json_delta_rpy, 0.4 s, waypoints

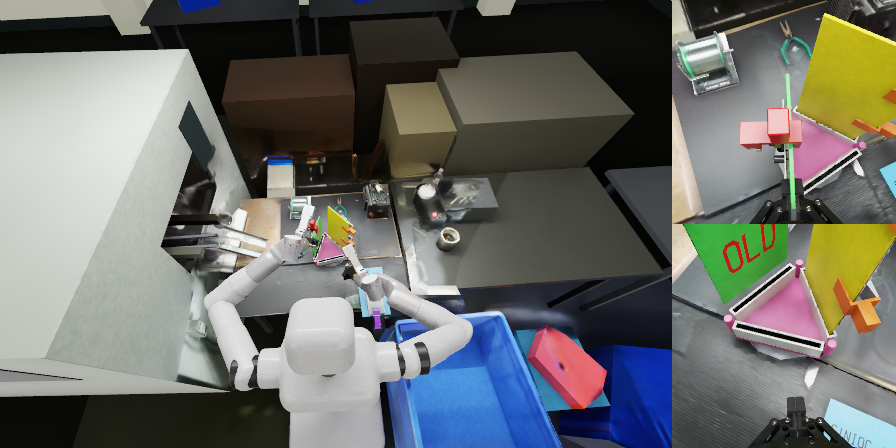R 415 -94 125, 63 30 -71, 44 -90 1, 0. L 513 53 228, 57 -22 -79, -34 -94 2, 4. Camera -110 -30 1330, 53 -2 -85, -6 -100 -2

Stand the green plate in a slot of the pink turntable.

{"right": {"position": {"x": -0.1, "y": 0.0, "z": 0.0}}, "left": {"position": {"x": 6.2, "y": -3.3, "z": -12.9}, "rotation": {"roll": 1.0, "pitch": -0.6, "yaw": 0.7}, "grip": 0.00}}
